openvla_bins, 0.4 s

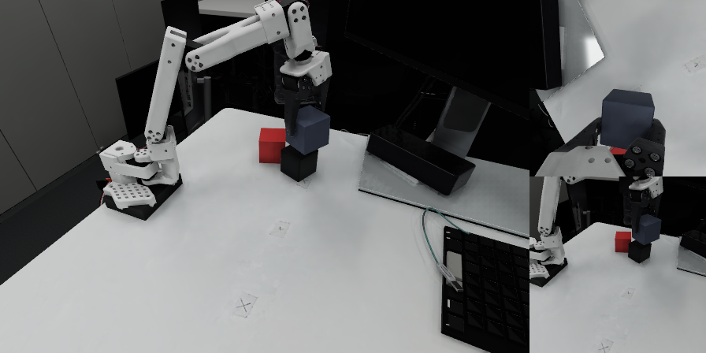R 71 -90 481, 27 73 63, -77 56 -32, 50. Camera 353, -1 -78 -62

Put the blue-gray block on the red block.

110 109 154 125 93 111 90
